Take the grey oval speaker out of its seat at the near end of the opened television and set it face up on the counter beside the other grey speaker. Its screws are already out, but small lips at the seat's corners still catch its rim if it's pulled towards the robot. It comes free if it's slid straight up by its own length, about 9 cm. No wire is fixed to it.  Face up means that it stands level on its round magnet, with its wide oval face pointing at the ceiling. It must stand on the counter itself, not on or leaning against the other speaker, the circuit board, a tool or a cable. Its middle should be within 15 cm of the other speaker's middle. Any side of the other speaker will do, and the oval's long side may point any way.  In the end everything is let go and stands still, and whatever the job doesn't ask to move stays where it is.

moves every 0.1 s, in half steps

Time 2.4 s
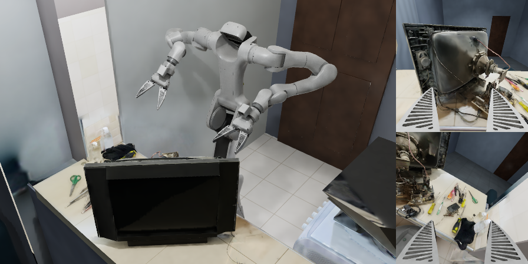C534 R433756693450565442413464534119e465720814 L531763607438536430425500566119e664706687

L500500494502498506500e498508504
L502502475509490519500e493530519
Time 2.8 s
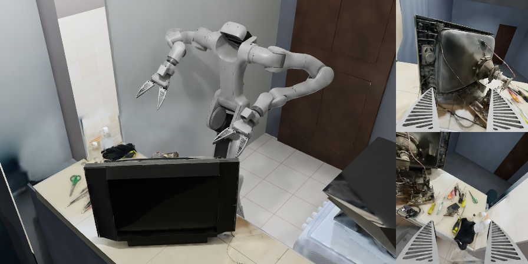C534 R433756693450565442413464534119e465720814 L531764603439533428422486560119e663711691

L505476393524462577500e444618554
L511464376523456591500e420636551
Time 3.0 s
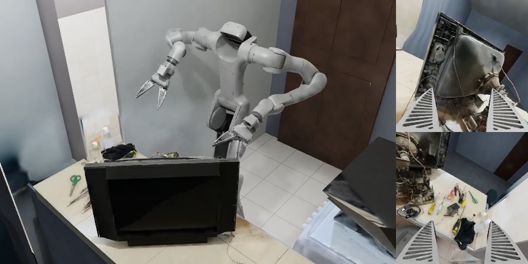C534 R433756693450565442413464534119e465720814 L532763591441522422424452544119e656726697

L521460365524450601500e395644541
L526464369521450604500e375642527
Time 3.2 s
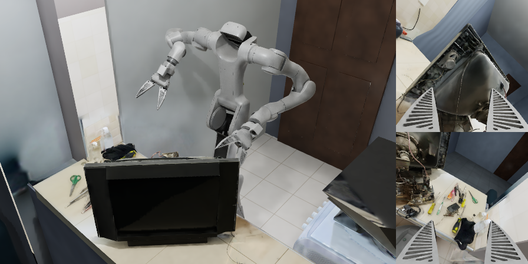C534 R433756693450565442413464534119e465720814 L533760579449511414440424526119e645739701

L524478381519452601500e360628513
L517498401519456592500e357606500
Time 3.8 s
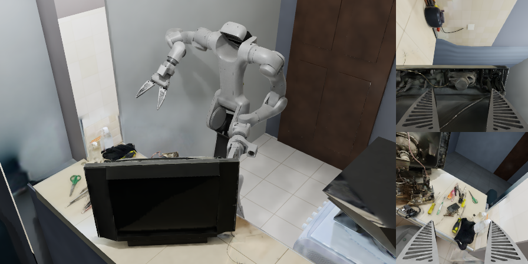C534 R433756693450565442413464534119e465720814 L535762559476500403498400501119e615761701

L499500496
hold
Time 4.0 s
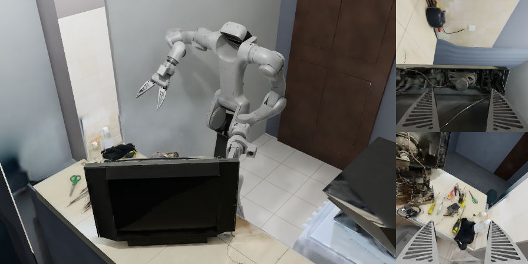C534 R433756693450565442413464534119e465720814 L535762559477500403500400500119e614761701

hold
hold
L497500481500500500492
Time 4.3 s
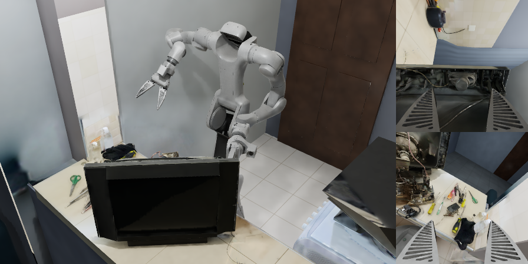C534 R433756693450565442413464534119e465720814 L535762558477500403500400500117e613761700

L491500463500500500492
L489500454500502500484
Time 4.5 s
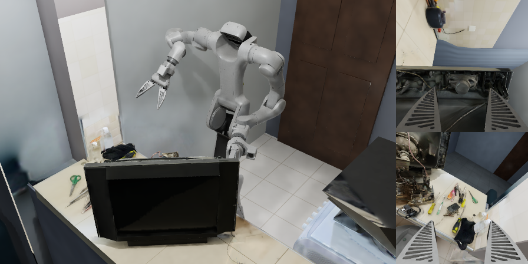C534 R433756693450565442413464534119e465720814 L535762556478500402500400500110e612762698

L483498456500502500484
L485498465500502500484
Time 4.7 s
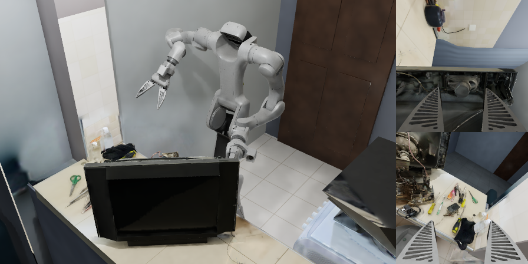C534 R433756693450565442413464534119e465720814 L534762550477500403500400500092e611763694

L488498474498502501484
L494500487500502500484
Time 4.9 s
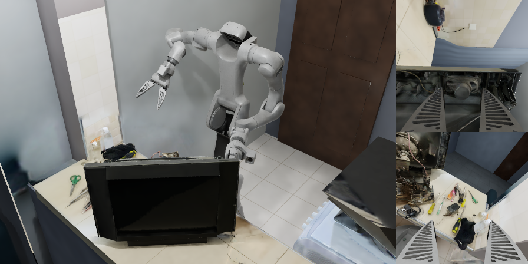C534 R433756693450565442413464534119e465720814 L533762548477500403500400499079e610764692

L496498495500500500484
L496498498500500500484
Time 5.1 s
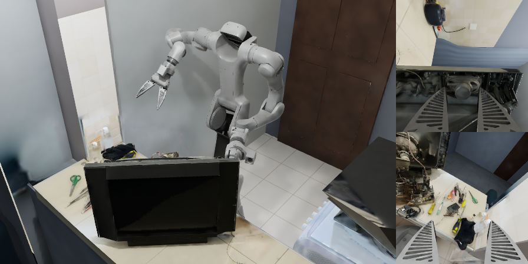C534 R433756693450565442413464534119e465720814 L533762548477501403500400499069e610764692

L497496500497500500484
L500500500499500498484
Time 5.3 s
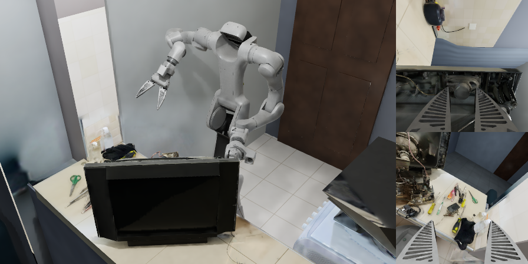C534 R433756693450565442413464534119e465720814 L532762548477500403500400500051e610764692

L500500500500500500484
L500500500500500500484
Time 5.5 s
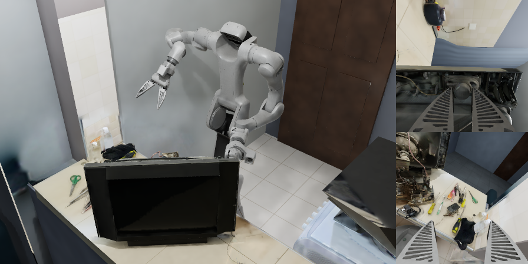C534 R433756693450565442413464534119e465720814 L532762548477500403500400500037e610764692

L500498500500500500484
L500500500500500500484
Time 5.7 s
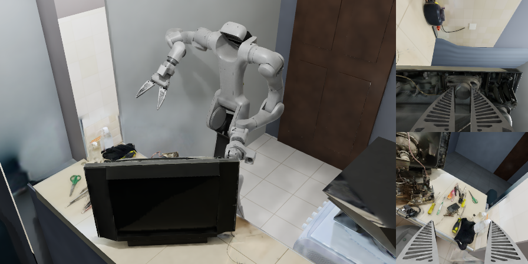C534 R433756693450565442413464534119e465720814 L532762548477500403500400500034e610764692

L500500500500500500484
L500500500500500500492
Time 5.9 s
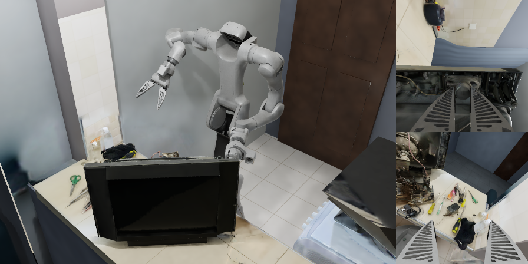C534 R433756693450565442413464534119e465720814 L532762548477500403500400500033e610764692

L500500500500500500492
L500486500500500500492
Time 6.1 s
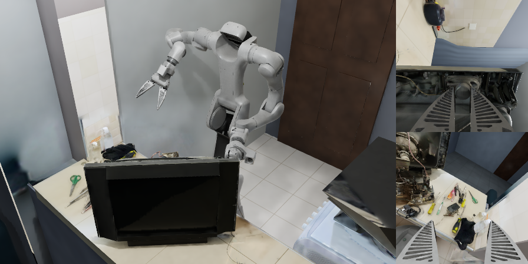C534 R433756693450565442413464534119e465720814 L532762548477501403500400499033e610764692

L500474500
L500458500
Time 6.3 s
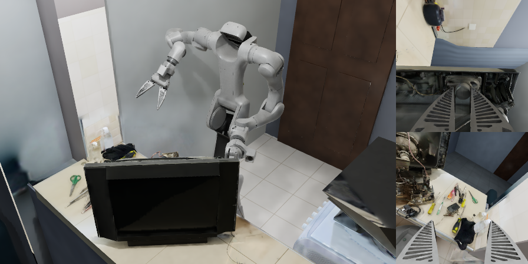C534 R433756693450565442413464534119e465720814 L533759548477501403500400499033e610764691

L497458500
L497446500
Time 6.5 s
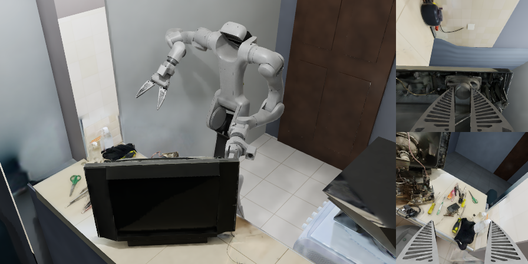C534 R433756693450565442413464534119e465720814 L533755548477501403500400499033e610764691

L497434500
L497426500
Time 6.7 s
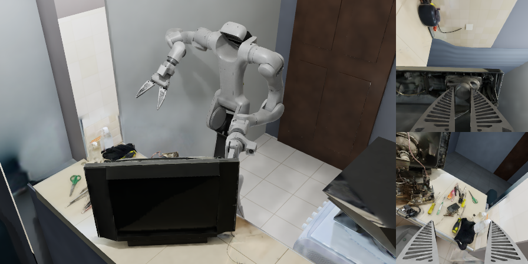C534 R433756693450565442413464534119e465720814 L533751548478501403500400499033e609764690

L496426501
L496438501
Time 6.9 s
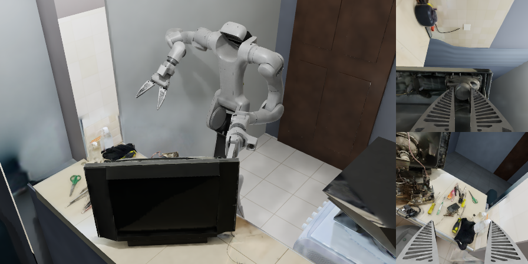C534 R433756693450565442413464534119e465720814 L533743548478501402500400499033e609765688

L494450500
L494472500
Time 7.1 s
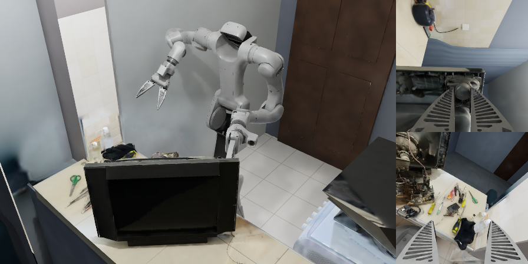C534 R433756693450565442413464534119e465720814 L533739548478501403500400499033e608765687

L497486500
L497496500
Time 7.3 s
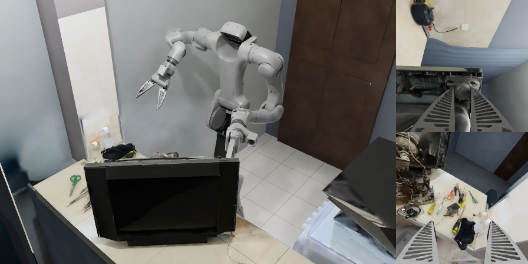C534 R433756693450565442413464534119e465720814 L533738548478501403500400499033e608765687

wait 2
R500502497500500497500e499502498
R506510489498498491500e499506496
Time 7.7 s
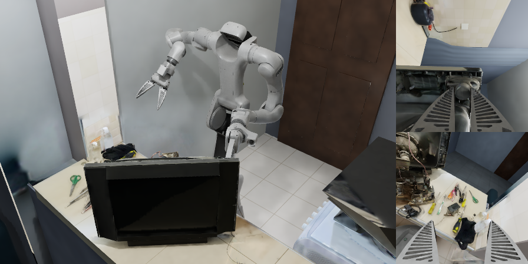C534 R433756693451565442413464534119e465720814 L532738548477501403500400499033e608765687

R512520477494498484500e498512491
R514528464492498475500e495518488
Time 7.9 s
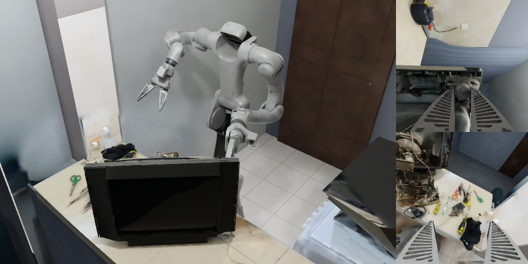C534 R435758691456568441411470533119e465722814 L532738548477500403500400499033e608765687

R519530452491496468500e489520481
R521528442487494464500e486524475
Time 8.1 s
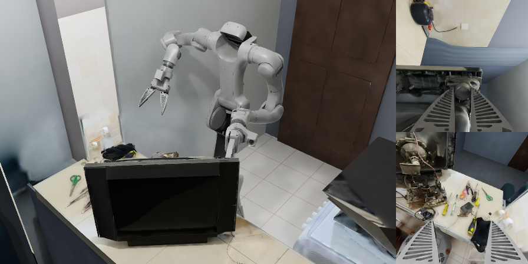C534 R438764685468571438406485531119e464724811 L532738548477500403500400500033e608765687

R524526434484494461500e488528474
R529522430483494456500e485528471
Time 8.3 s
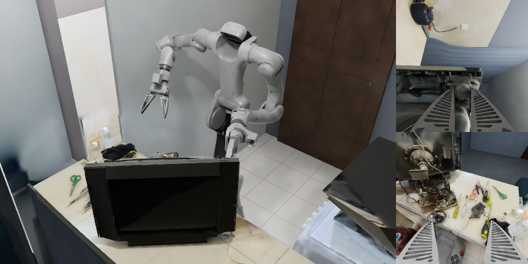C534 R443767679481572433404502529119e463727809 L532738548477500403500400500033e608765687

R529514424482492455500e481528466
R528506423482490455500e480528462
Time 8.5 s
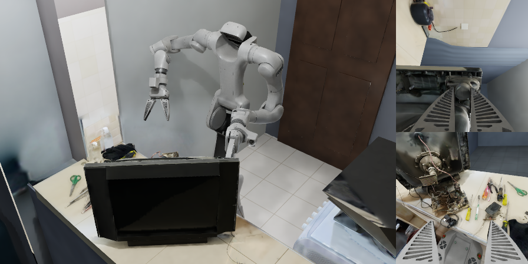C534 R448770672497570429405521525119e462730806 L532738548477500403500400500033e608765687

R527498424480490456500e480526462
R519490428479490457500e481522463
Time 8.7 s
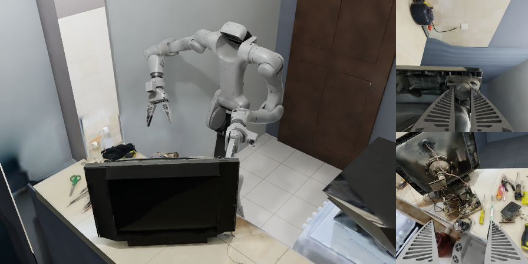C534 R452771665511565425409538519119e460733802 L532738548477500403500400500033e608765687

R516486433480492459500e481520463
R508482440480492462500e480518462
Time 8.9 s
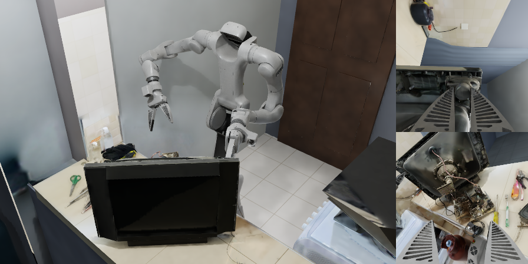C534 R455771660521560422414549515119e459734799 L532738548477500403500400500033e608765687

R502480448480492465500e480514465
R499480456482492468500e481512466
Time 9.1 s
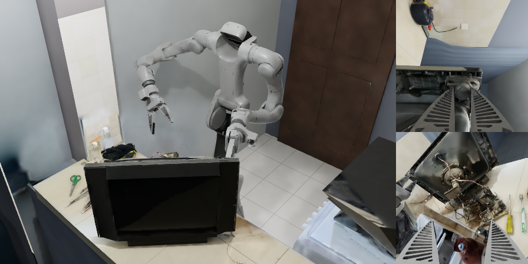C534 R457769654534548419423564506119e457736795 L532738548477500403500400500033e608765687

R493480464485494473500e480508467
R487480469486496478500e482506470
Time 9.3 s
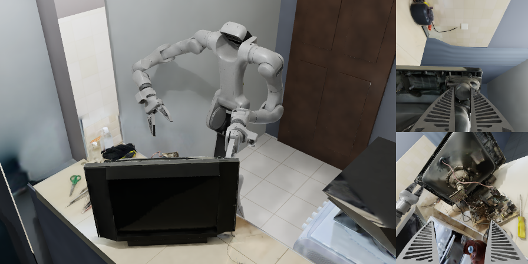C534 R457768651540541418430572501119e455737792 L532738548477500403500400500033e608765687

R487484476489496481500e485504476
R487486482491496487500e487502479
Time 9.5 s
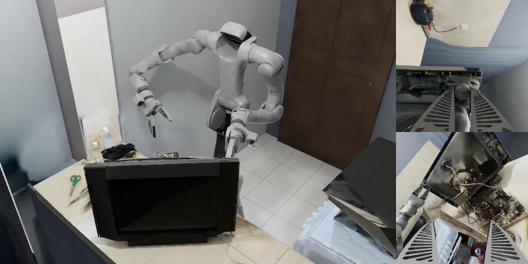C534 R457767649545535418435576498119e454738790 L532738548477500403500400500033e608765687

R487488488492498491500e490502485
R489492494495500494500e495500491
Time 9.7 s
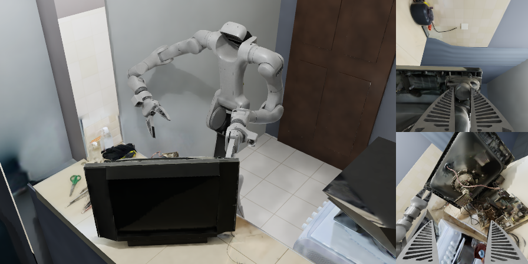C534 R456766649546532417438578495119e453738789 L532738548477500403500400500033e608765687

R493498495e496500495
R496500498
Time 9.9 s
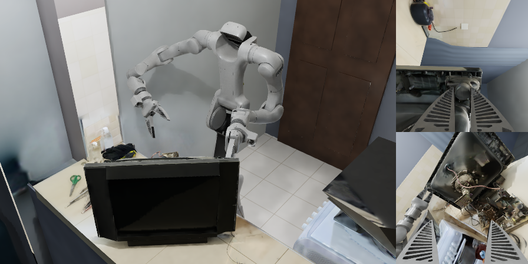C534 R456766648546531417439579495119e453738789 L532738548477500403500400500033e608765687

R496498498
hold
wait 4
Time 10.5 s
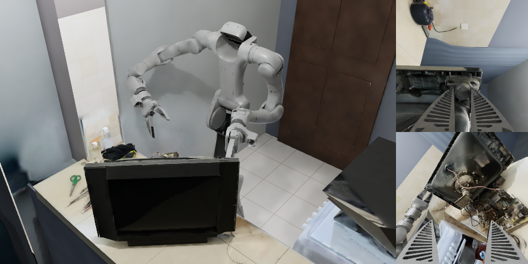C534 R456766648546531417438579495119e453738789 L532738548477500403500400500033e608765687

hold
L505500524496502498490
L511500546493504498490
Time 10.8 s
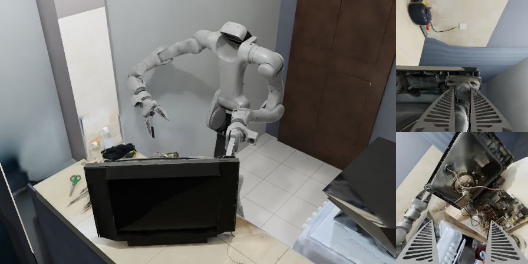C534 R456766648546531417438579495119e453738789 L533736551476498403500400502033e610764689

L511510567493506495490
L512514575490506495490
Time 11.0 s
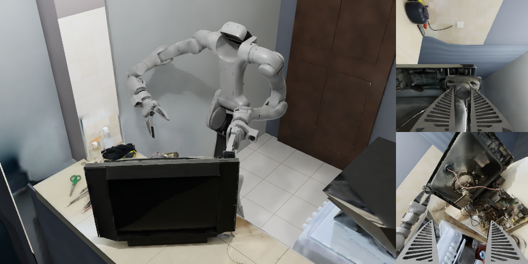C534 R456766648546531417438579495119e453738789 L533736557474495404499400506033e615762694

L512516569490504495490
L497524564485506492490
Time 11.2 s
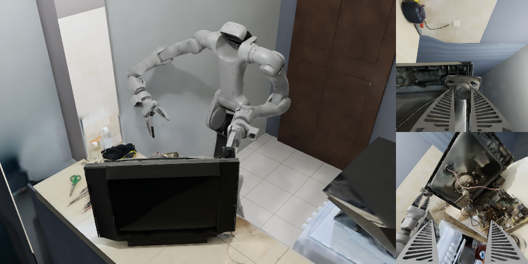C534 R456766648546531417438579495119e453738789 L533737564472490405497401511033e619759699

L480526565477510488490
L480532550482510489490
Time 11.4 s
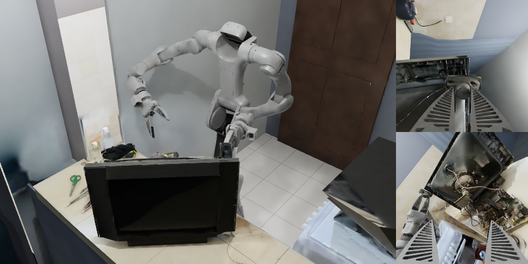C534 R456766648546531417438579495119e453738789 L530738570467483407494402520033e623757702

L474532544482510489490
L463530548475512490490
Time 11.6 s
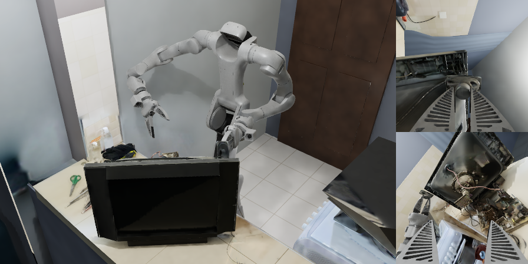C534 R456766648546531417438579495119e453738789 L528739573464479409492403525033e624756702

L472528538481510490490
L473528536481510490490
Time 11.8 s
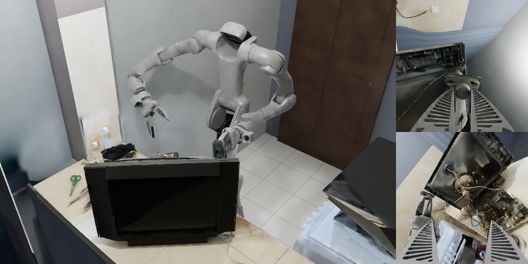C534 R456766648546531417438579495119e453738789 L524742577460474412490406533033e625756701

L464524547474512488490
L472524535481508490490
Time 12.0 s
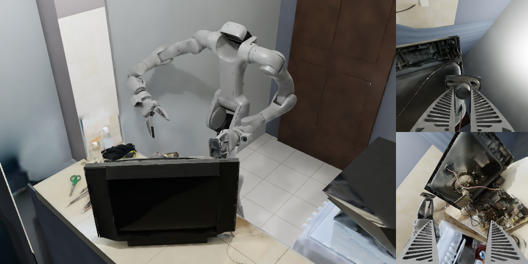C534 R456766648546531417438579495119e453738789 L520745583454467418488411543033e626756699

L471520533479508491490
L461520544474512491490
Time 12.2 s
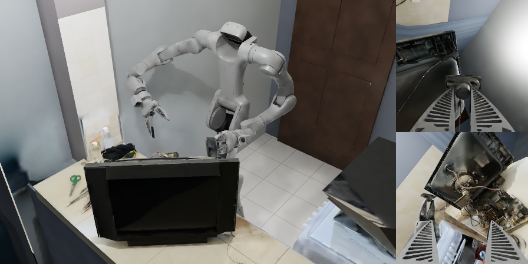C534 R456766648546531417438579495119e453738789 L517746587450462422487415551033e625757698

L469520535481510493490
L469518535479510491490
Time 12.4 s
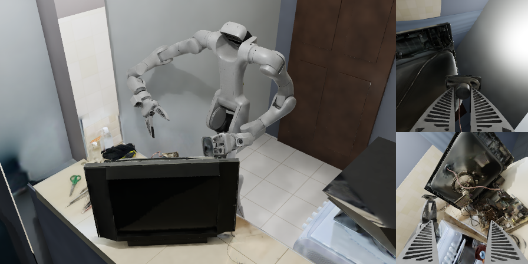C534 R456766648546531417438579495119e453738789 L513748590446458427487419557033e624758696

L461518547472512490490
L469518535479510491490
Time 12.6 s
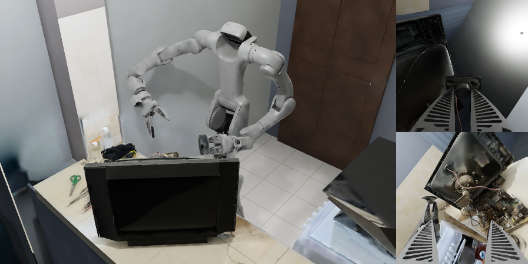C534 R456766648546531417438579495119e453738789 L510750594442454433487424563033e623758694

L469518535479510491490
L461518547472512490490
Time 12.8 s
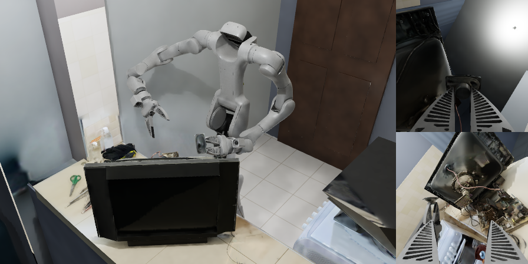C534 R456766648546531417438579495119e453738789 L507751598438452438487429569033e622759692

L471516533479508491490
L469516532478508493490
